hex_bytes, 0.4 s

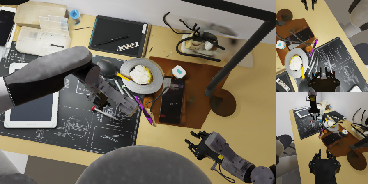R 176 1010 79, -64 58 50, 62 1 78, 24. L -97 1032 210, 21 96 -16, -59 -1 -81, 16. Camera 1096, 0 97 23, 100 0 0

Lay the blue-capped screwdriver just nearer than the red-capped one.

800800800800800800A637786DB9437B380D986C4B
